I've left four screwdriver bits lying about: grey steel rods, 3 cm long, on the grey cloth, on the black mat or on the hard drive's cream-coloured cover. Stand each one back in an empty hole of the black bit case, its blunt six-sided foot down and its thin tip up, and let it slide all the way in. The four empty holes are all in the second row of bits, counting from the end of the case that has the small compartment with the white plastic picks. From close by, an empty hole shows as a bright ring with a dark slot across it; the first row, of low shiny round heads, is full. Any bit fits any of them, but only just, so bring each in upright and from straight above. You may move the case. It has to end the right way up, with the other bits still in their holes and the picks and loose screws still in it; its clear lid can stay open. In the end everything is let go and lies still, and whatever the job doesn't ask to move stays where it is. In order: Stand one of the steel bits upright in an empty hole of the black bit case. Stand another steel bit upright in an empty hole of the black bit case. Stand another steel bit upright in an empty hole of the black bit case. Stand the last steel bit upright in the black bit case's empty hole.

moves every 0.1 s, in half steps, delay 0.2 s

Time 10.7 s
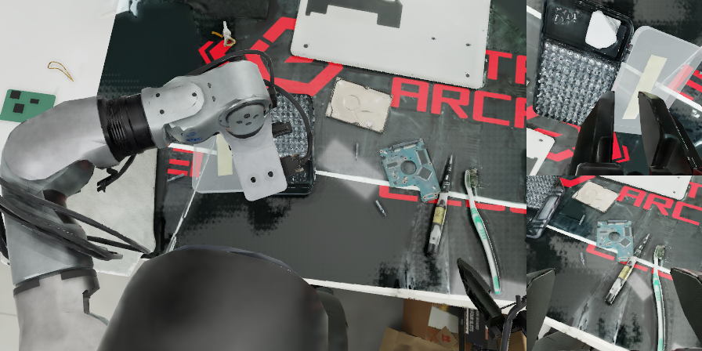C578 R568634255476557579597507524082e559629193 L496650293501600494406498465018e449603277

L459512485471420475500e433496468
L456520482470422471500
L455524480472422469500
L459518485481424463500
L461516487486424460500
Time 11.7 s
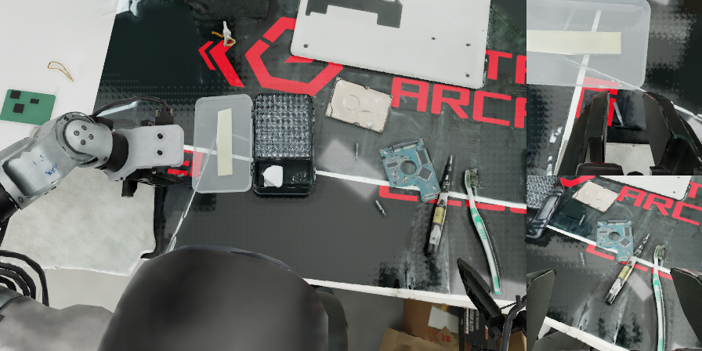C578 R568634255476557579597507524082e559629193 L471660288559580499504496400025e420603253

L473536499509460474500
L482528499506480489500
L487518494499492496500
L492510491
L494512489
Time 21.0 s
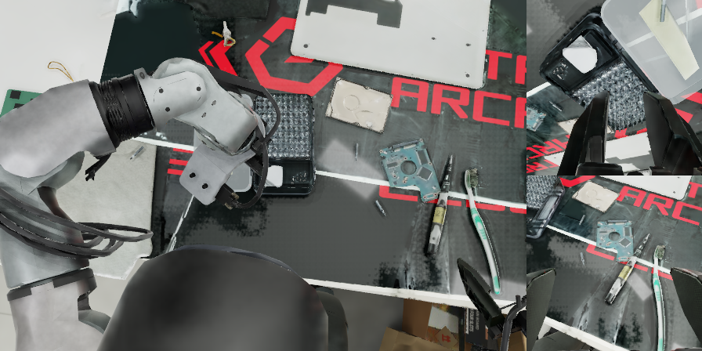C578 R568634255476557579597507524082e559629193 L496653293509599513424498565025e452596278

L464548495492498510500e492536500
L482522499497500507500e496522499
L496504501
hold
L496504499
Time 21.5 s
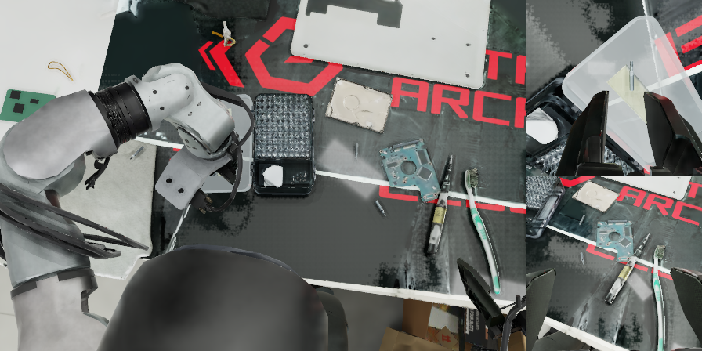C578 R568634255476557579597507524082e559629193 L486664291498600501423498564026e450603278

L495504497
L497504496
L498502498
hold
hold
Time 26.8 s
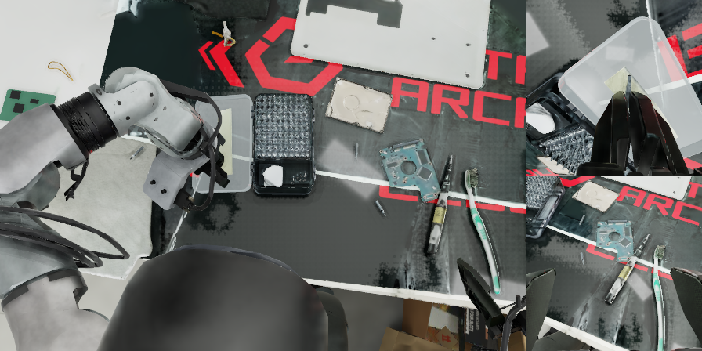C578 R568634255476557579597507524082e559629193 L485664289516599499427513567002e442606275

L490514414512596518499
L490528425515596515499
L491546455512566510499
L495554483509536504499
L498536500506514501499e506514501
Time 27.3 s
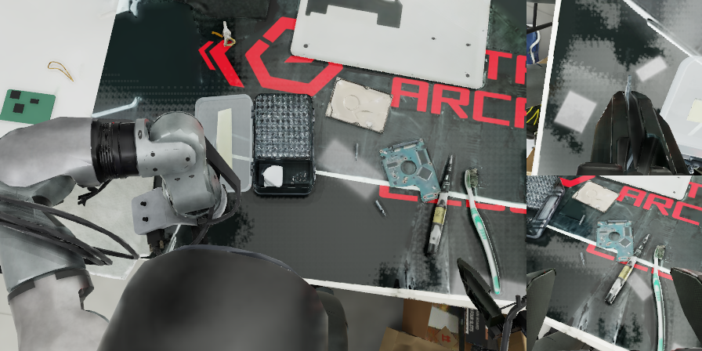C578 R568634255476557579597507524082e559629193 L483666269501600498486503599003e446606276

L501514506506506501499e505494503
L497504505504502501514
L496506499498502502513
L498504498498502502508
L498502500
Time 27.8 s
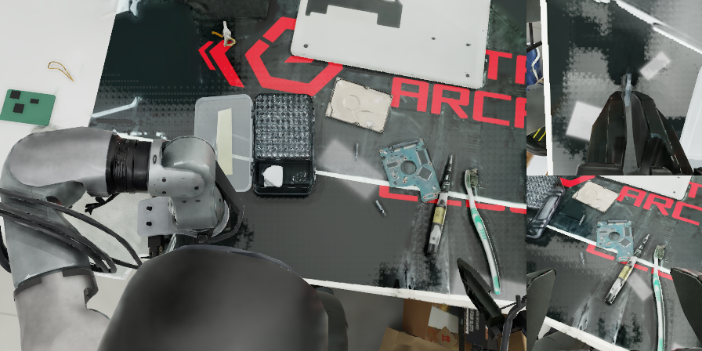C578 R568634255476557579597507524082e559629193 L483671268501600501497499600010e447610277

L496502501
hold
L496492501501486504500
L492484501500474508500
L493486493495444515500
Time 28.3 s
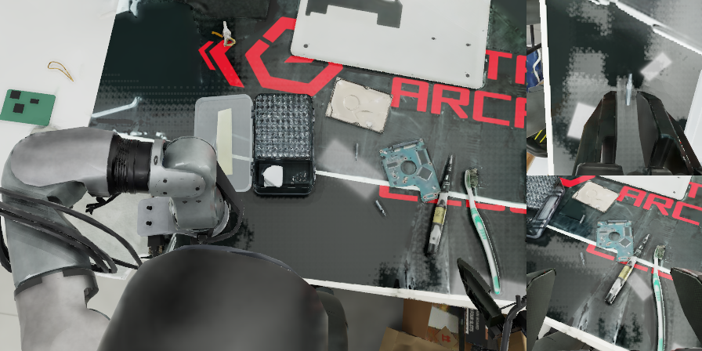C578 R568634255476557579597507524082e559629193 L482671269500600502497498600014e448610277

L494494491490422522500
L494498489484406525505
L494500489481402526505
L494500491478402524500
L499498492477404521500
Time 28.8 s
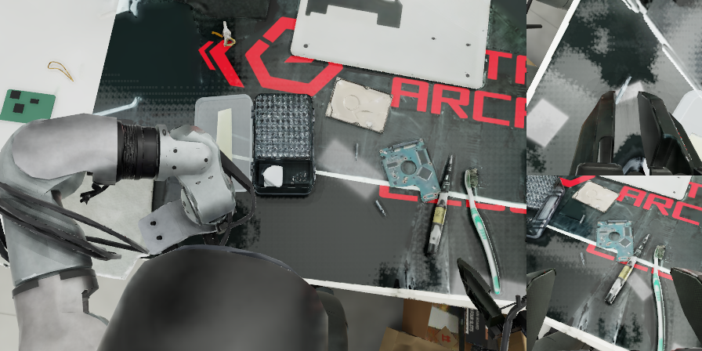C578 R568634255476557579597507524082e559629193 L481669269486599495452498588017e450605278

L501498494475404517500
L503496495474404513500
L503496495471404510500e465516488
L505498493471404506500e456520484
L510494498471404499500
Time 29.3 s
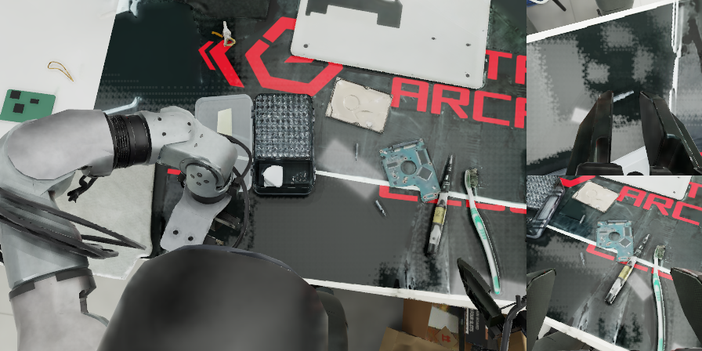C578 R568634255476557579597507524082e559629193 L480670268485593466406497534019e447604277

L515492503473406495500
L515492503472406491500
L515494503473406489500
L515492503477406484500
L516492501478408480500e442508450
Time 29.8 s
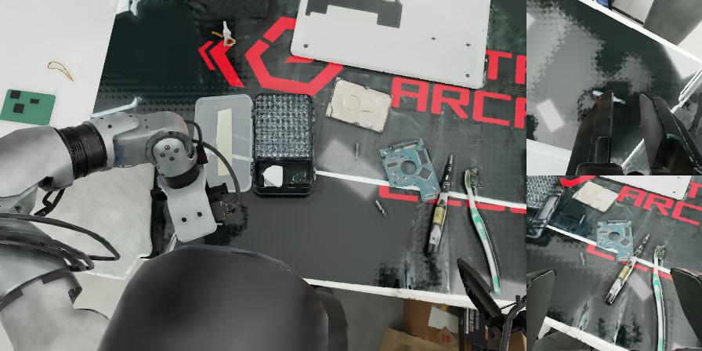C578 R568634255476557579597507524082e559629193 L479670268517583447407496464019e436607271

L514494501479408477500e443508444
L518490509485408474500
L519486515492410471500
L516488511492408469500
L514488508497424472500
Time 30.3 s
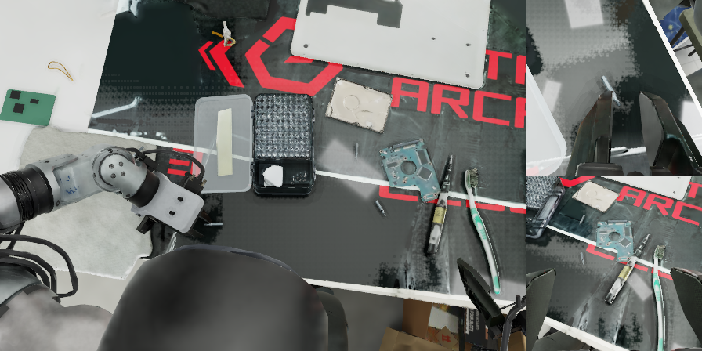C578 R568634255476557579597507524082e559629193 L480670268562570464454495411019e424607260

L511490506498438478500
L509492504499464486500
L504496499499484492500
hold
hold
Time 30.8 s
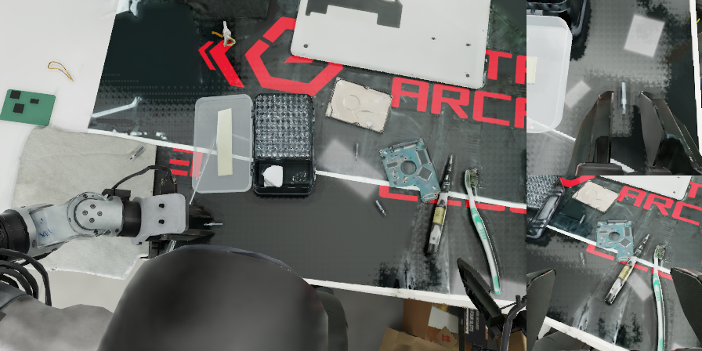C578 R568634255476557579597507524082e559629193 L481669270581559497499498400019e420606253

L497500496
L497502496
hold
hold
hold
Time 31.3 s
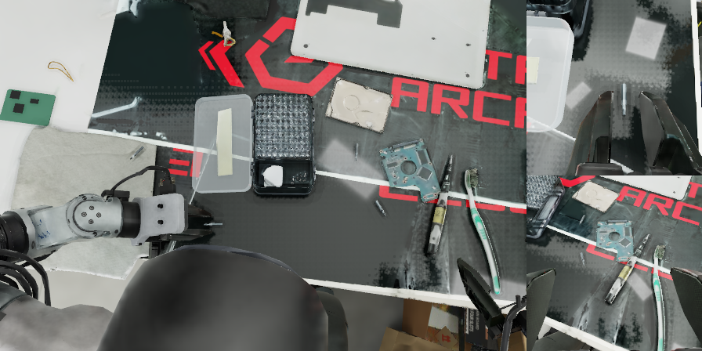C578 R568634255476557579597507524082e559629193 L481669269582558498500497400019e420607253

hold
L500504500
L502510502
L501512504
L501512504
L498510502
L500508500
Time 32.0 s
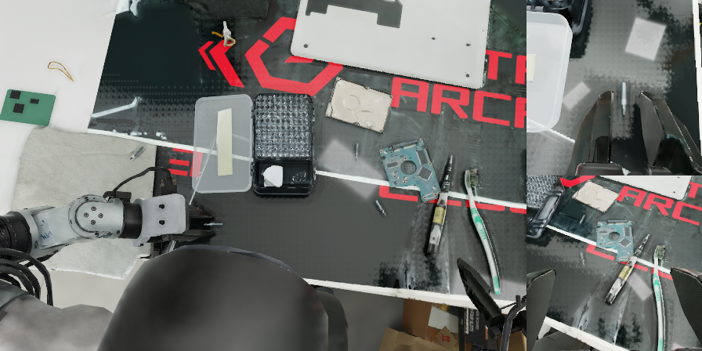C578 R568634255476557579597507524082e559629193 L482670269582558498500497400019e420608253

L498508500
L500508500
L498508498
L500508498
L500508498
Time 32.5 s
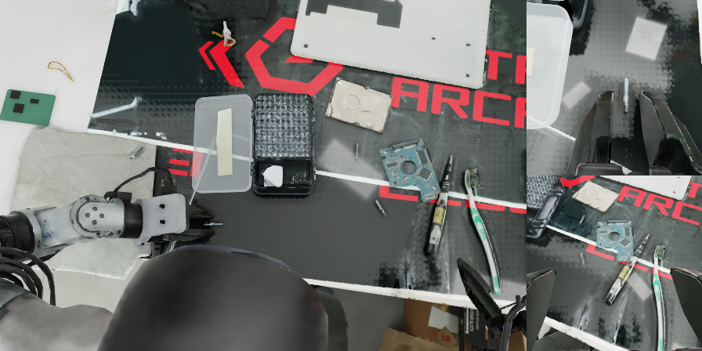C578 R568634255476557579597507524082e559629193 L481672270582557499501496400019e420609254

L500508498
L498508500
L498510498
L498512498
L495514497
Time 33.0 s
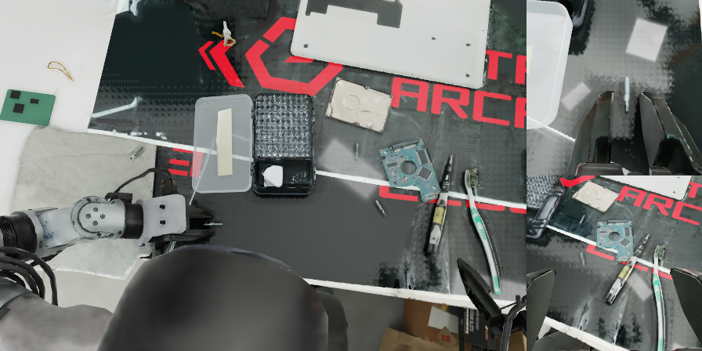C578 R568634255476557579597507524082e559629193 L482673270583556499501497400019e420610254

L500500500500500500500
hold
hold
hold
hold
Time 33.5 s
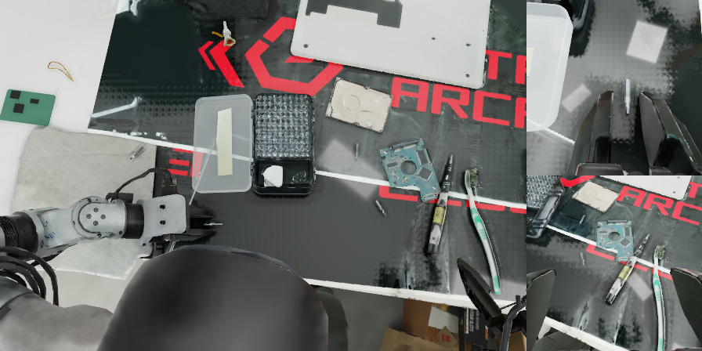C578 R568634255476557579597507524082e559629193 L482673270583556499501497400019e421610254

L496506499500500500493
L494510499500500500493
L494510499500500500484
L495508497500502502488
L495508495
L495508495
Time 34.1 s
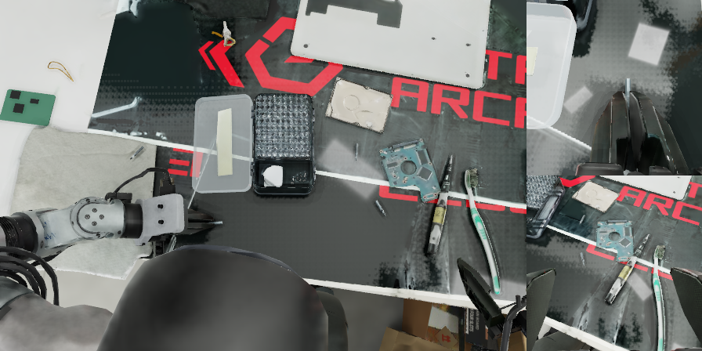C578 R568634255476557579597507524082e559629193 L482673270584554501502498400003e421611254

L495508495
L497508494
L497508494
L497508494
L497506496
L497504496
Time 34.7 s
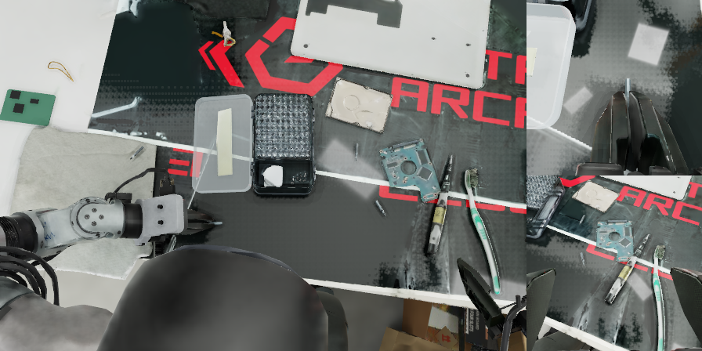C578 R568634255476557579597507524082e559629193 L482673270584554500501498400003e421610254

L497504496
L499504496
L497506496
L500484498499502504498
L500464500499502506498
L505448503498518523498
L520438508500532533498
L523446512502542542498
L518458507501542549498
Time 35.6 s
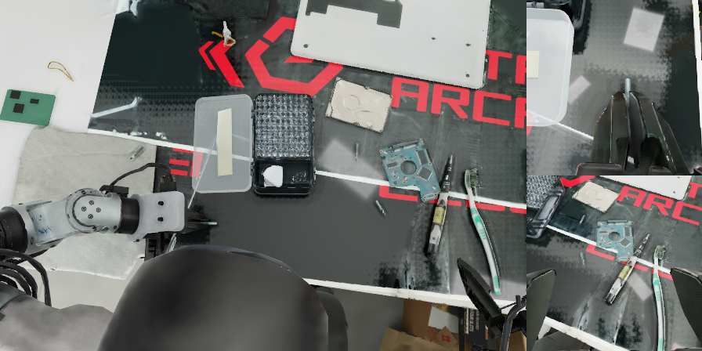C578 R568634255476557579597507524082e559629193 L481668271577564494494498400003e420605254

L514464512505542550498
L515464515507542548498
L514468522513544546498
L516470530517544546498
L517472537523544545498e576486557
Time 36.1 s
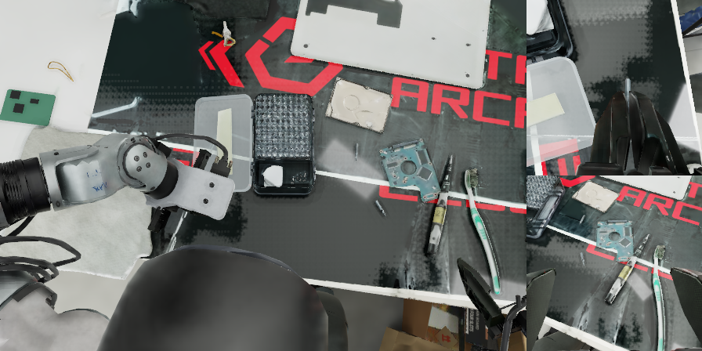C578 R568634255476557579597507524082e559629193 L484660273542587474461492408003e428600264

L518474539524542542498e580484546
L523472545529544537498
L527470548533546534498
L525478546533548534498
L527480548533548533498
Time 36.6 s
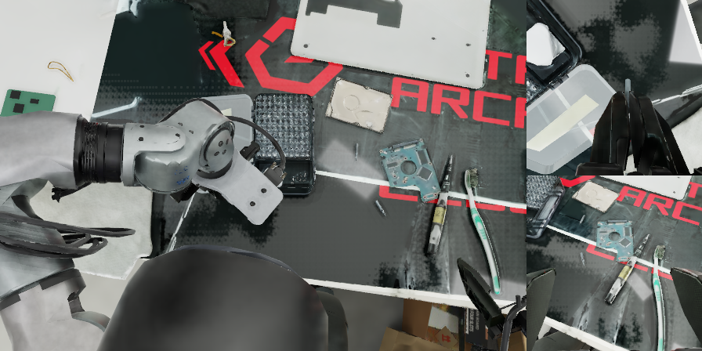C578 R568634255476557579597507524082e559629193 L489655279500598481433486427003e446596276

L530482551534550530498
L535484554536552528498
L537488558535554524498
L540492560534556520498
L536502552525544514498
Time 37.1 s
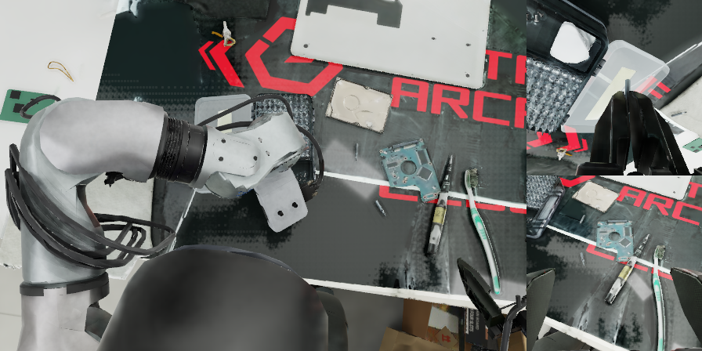C578 R568634255476557579597507524082e559629193 L495654287473596509414480453003e464591278

L533510543518534507498e537496491
L522504528510518500498e521492494
L511496516506510499498
L507492507
L509488504
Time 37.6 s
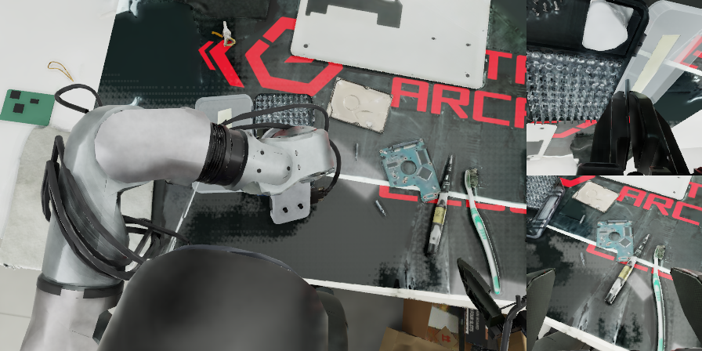C578 R568634255476557579597507524082e559629193 L500657295469591529406477474003e472591277

L509488504
L509488504
L507492503
L504494501
L504496501
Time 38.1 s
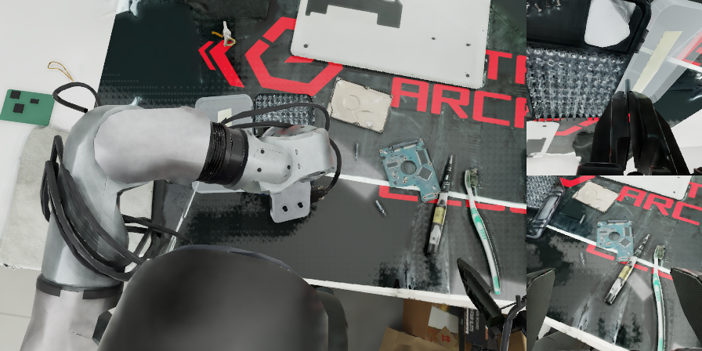C578 R568634255476557579597507524082e559629193 L501656296470591530406478475003e472591277

hold
hold
hold
hold
hold
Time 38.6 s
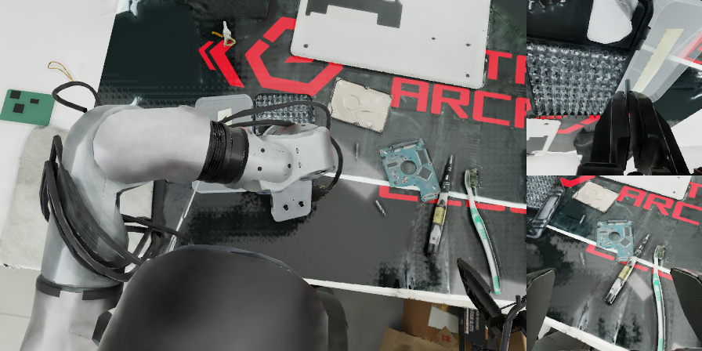C578 R568634255476557579597507524082e559629193 L501655296471591531406478475003e472591277

hold
L498504502
L497510505
L497514507
L493516507
L493516507
L495518505
L494520503
L496516503
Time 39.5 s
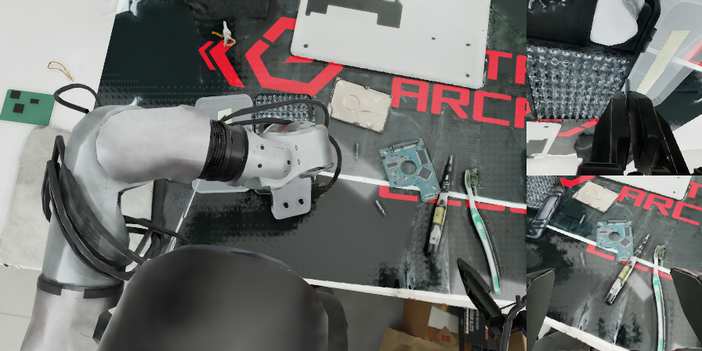C578 R568634255476557579597507524082e559629193 L501657297472591530406479474003e472592277

L495512505
L495512505
L494512503
L496508501
L496506501
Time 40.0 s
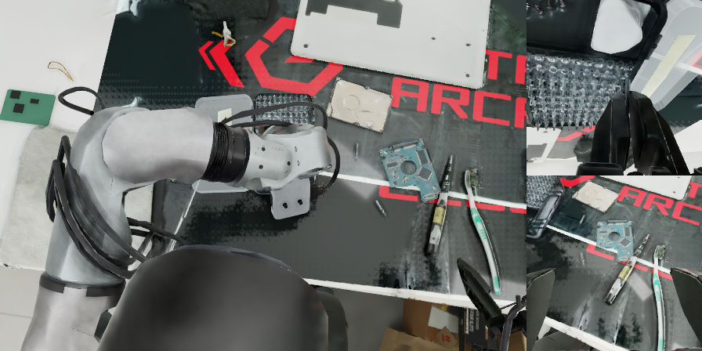C578 R568634255476557579597507524082e559629193 L501660297472591530406479475003e473593277

L496504501
L496504501
L496506501
L496504501
hold
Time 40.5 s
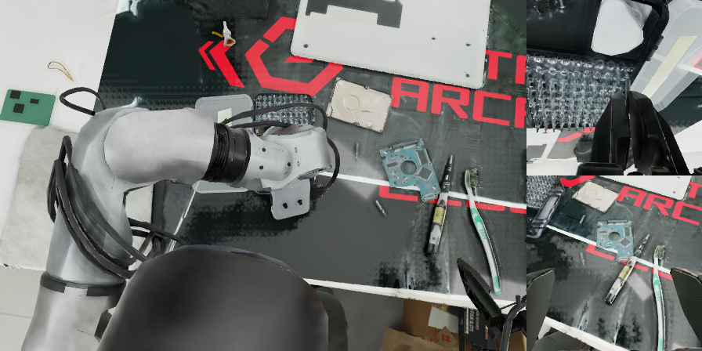C578 R568634255476557579597507524082e559629193 L501660297471591530406479475003e473594277

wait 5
L498502500
L498502502
L501502504
L501502504
L498500502511498496498
L498500500522498490498
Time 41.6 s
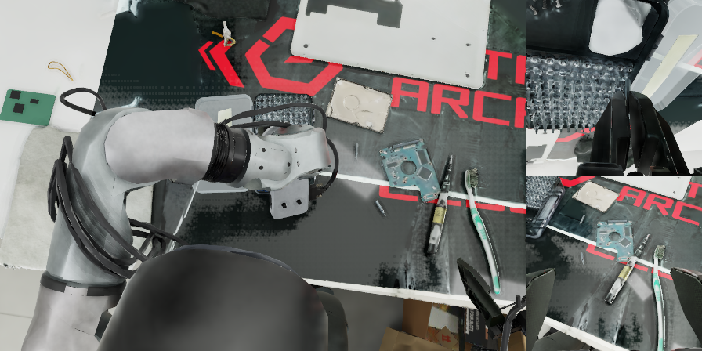C578 R568634255476557579597507524082e559629193 L501660297471591531406478475003e473594277

L498498498532500488498
L498494498534500487498
L498498498530500488498
L498502500526498489498
L498508500517498493498
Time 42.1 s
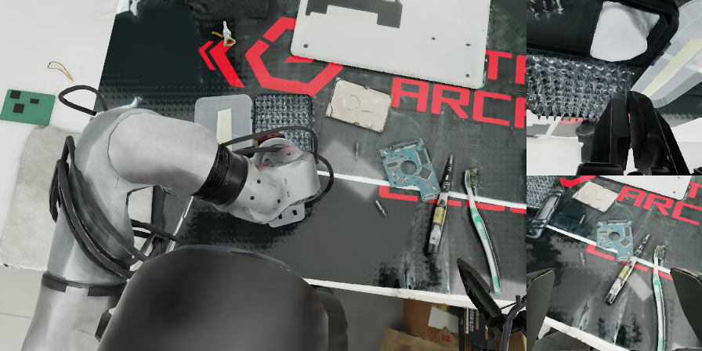C578 R568634255476557579597507524082e559629193 L501661297478586546404490472003e473594277

L498510502509500496498
L498506502
L500506502
hold
hold
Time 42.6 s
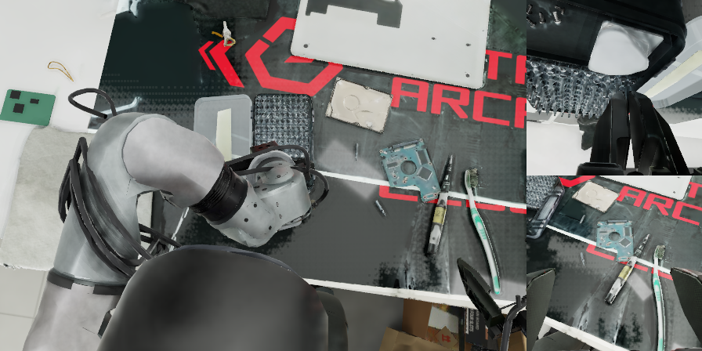C578 R568634255476557579597507524082e559629193 L500663297482582554404497471003e475597277

hold
hold
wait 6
L500498500500500500514
L498496500500500500507
L500498500
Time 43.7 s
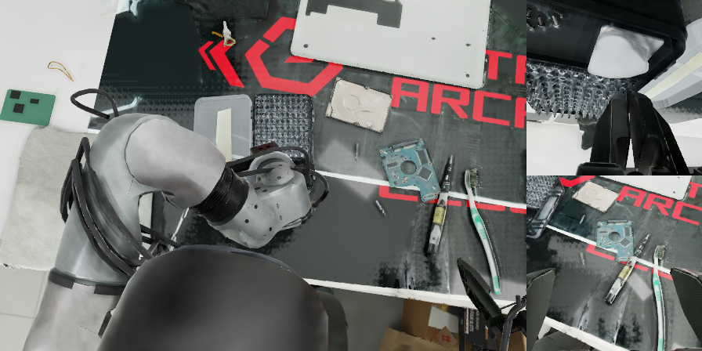C578 R568634255476557579597507524082e559629193 L500663297481582554404497471004e475597277

L504498499
L502484500
L502472500
L500462500491498496500
L499464496480498492500
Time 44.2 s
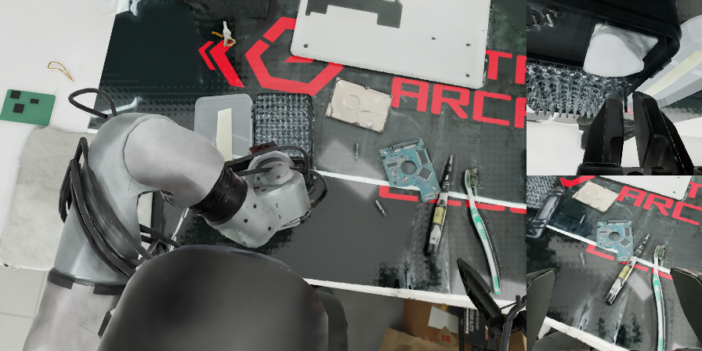C578 R568634255476557579597507524082e559629193 L500662297481582554404497471008e474596277

L498472490456490484500
L499478486437484477500
L497480486431470470500
L495478485434464466500
L489478486442454464506
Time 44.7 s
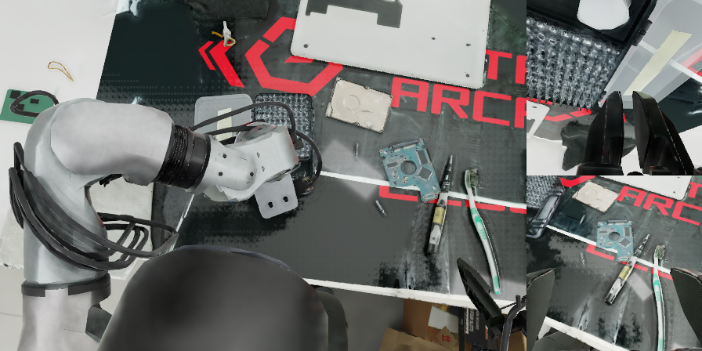C578 R568634255476557579597507524082e559629193 L496656297484594529408496462008e462592278

L486476490448446461506
L482480491458442459506
L477480494464438458500
L473482495469436457505
L473484497475434456500e424524464
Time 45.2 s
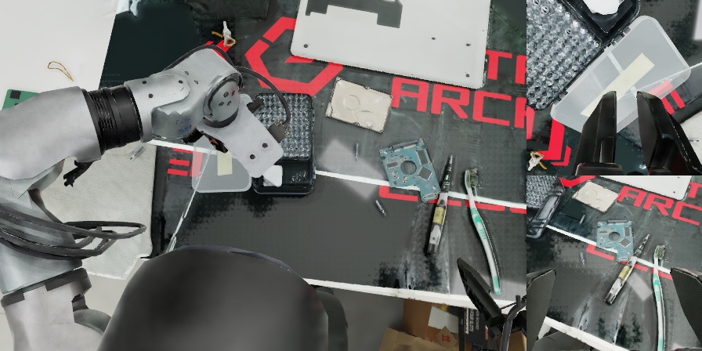C578 R568634255476557579597507524082e559629193 L489655296506599487430495429015e447595276

L469486498482432457505e422524454
L470484502488432456500
L467482506496432456505
L464486505498432456500
L462490505504432457500
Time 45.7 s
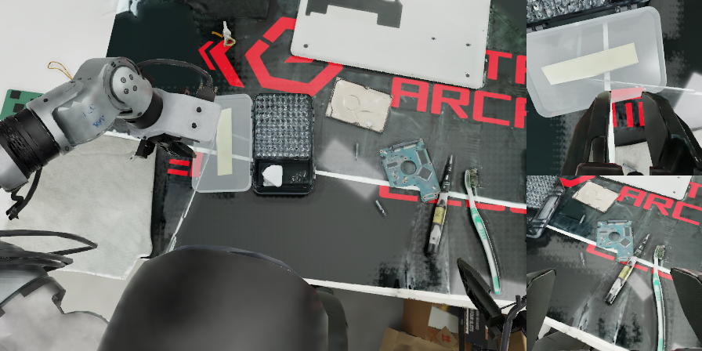C578 R568634255476557579597507524082e559629193 L476656296543589485477494403023e430599266

L463490507508430458500
L459494508513428459500
L455498509515428461500
L449508510518428464500
L444512515520426468500
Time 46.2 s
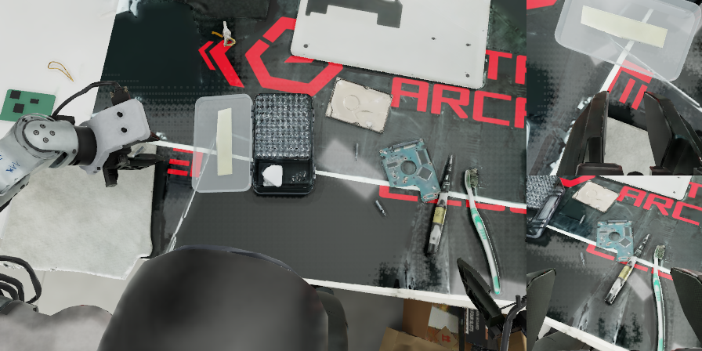C578 R568634255476557579597507524082e559629193 L463658295564574519532496405025e419597251

L452522513516442477500
L458528512513460483500
L474518511509478492500
L483504507506488497500
L493494505502494500500
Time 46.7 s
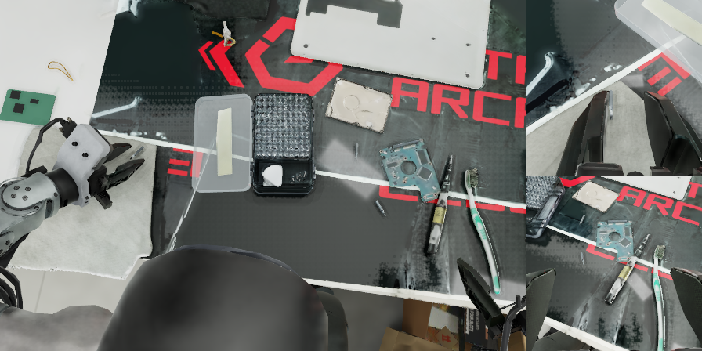C578 R568634255476557579597507524082e559629193 L453664296561560552567496426025e417598246

L494498503
L494498503
L494498503
L496498501
hold
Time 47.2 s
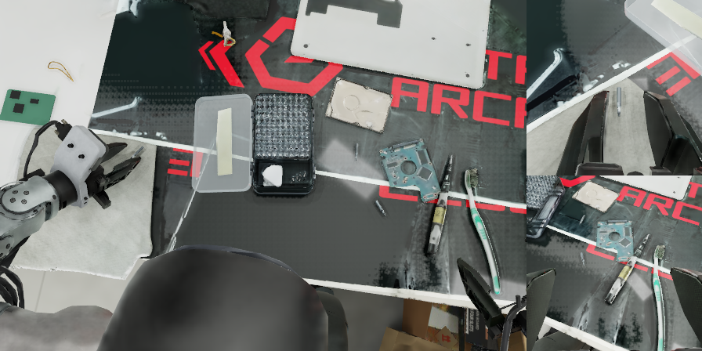C578 R568634255476557579597507524082e559629193 L452664297560559555569497428025e417599247

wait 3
L500504502
L501510504
L501514506
L501514508
L501510506
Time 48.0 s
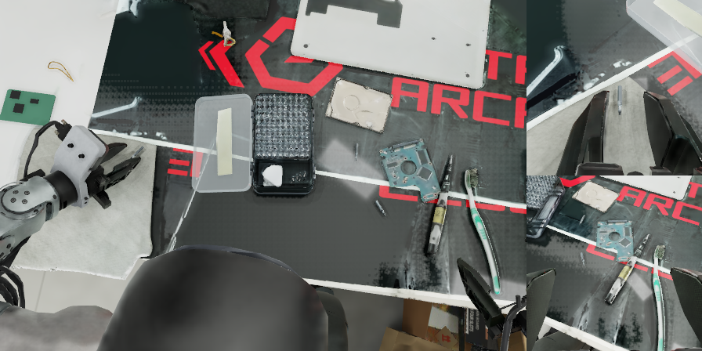C578 R568634255476557579597507524082e559629193 L452665297559559555570496428025e417600247

L501512504502500500493
L499514504502500500493
L501516504
L498516502
L498514502
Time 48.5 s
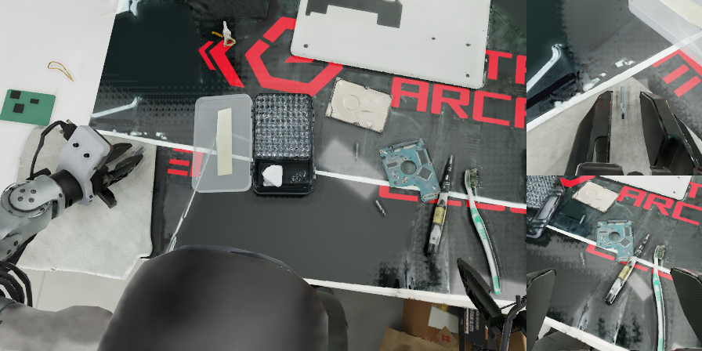C578 R568634255476557579597507524082e559629193 L452668298560558555570497428019e418602249

L498510500
L497510496
L499510494
L499510494
L499508496
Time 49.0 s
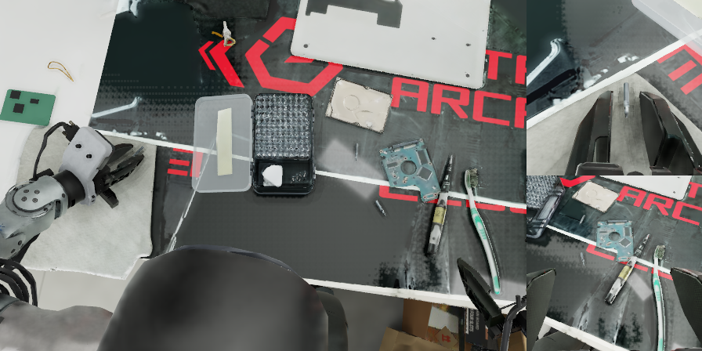C578 R568634255476557579597507524082e559629193 L452670298559558556570497429019e418604250

L499510494
L499512494
L499512492
L499514492
L498514490
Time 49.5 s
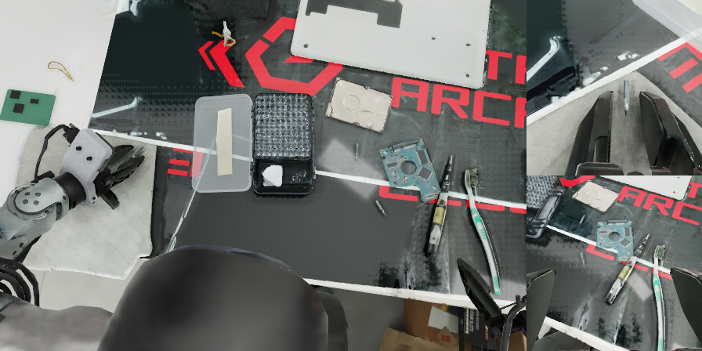C578 R568634255476557579597507524082e559629193 L452671298560557556570497429019e418605250

L500500500500500500500
hold
hold
hold
hold
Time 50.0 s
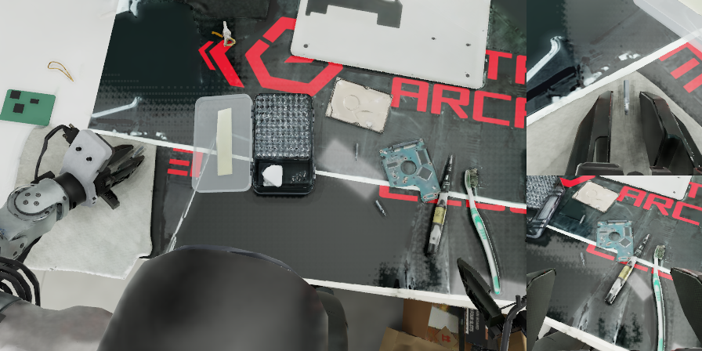C578 R568634255476557579597507524082e559629193 L452671298560557557570497429019e418606250

L497506494500500500493
L496510491500500500493
L496512489
L496510491498502502487
L497510493496502503488
L498512490
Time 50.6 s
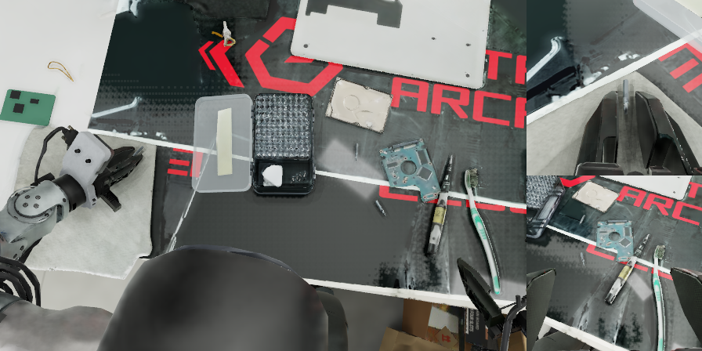C578 R568634255476557579597507524082e559629193 L452671298560555558571498429008e418606250

L497510493
L497510493
L499508492
L499508494
L499506494
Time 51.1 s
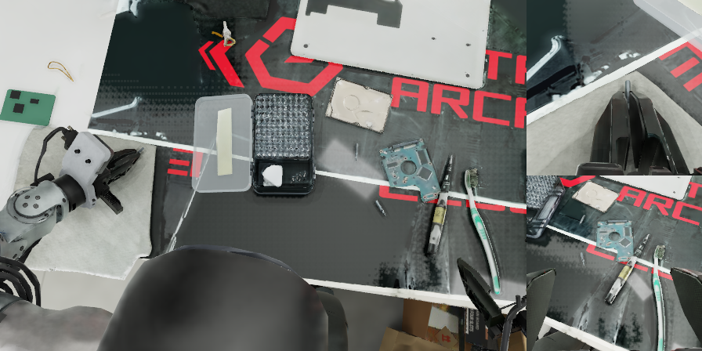C578 R568634255476557579597507524082e559629193 L452671298560555558570498429003e418606250

L499504496
L499504496
L500502498
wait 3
L504484497498504500498
L508464499496508503498
L516456499492528512498
L529454503489548516498
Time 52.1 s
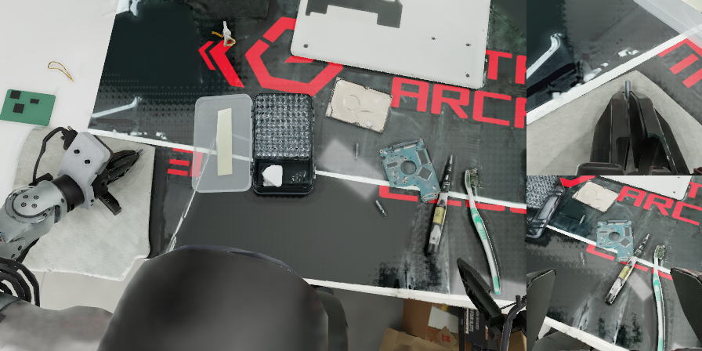C578 R568634255476557579597507524082e559629193 L451671297560558555569497428003e418605250

L534456508490558520498
L532462506488560525498
L530464507493562528498
L529466511495562527498
L532468510501564528498
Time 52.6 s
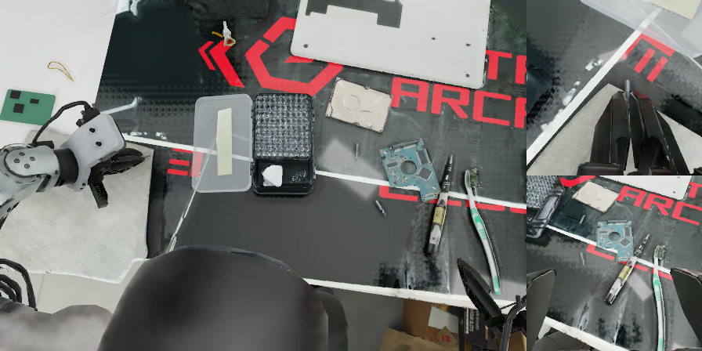C578 R568634255476557579597507524082e559629193 L456665295564574522538495408003e419599250

L533468514505564528498
L535466514509564527498
L536466516511564526498
L537468515515564526498
L541470515517566523498e529510537
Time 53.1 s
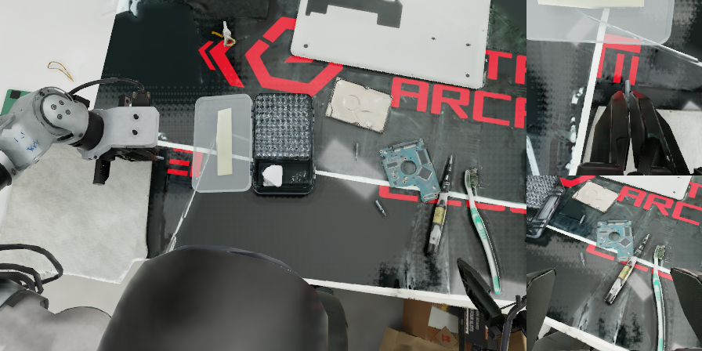C578 R568634255476557579597507524082e559629193 L462661294548587490492493401003e423600258

L543470514520566521498e531510535
L548466519524566518498
L550464519528568517498
L554468516527570515498
L551472513527570513498
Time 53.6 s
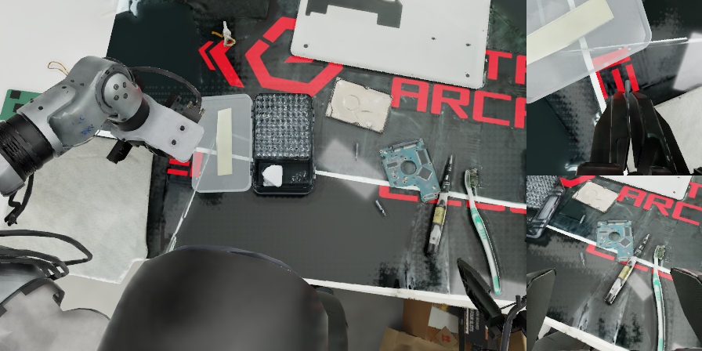C578 R568634255476557579597507524082e559629193 L469659294521596479448493415003e430602267

L553474510527572511498
L555474510528572509498
L559476509530572507498
L561478509531572502498
L561476509531574500498
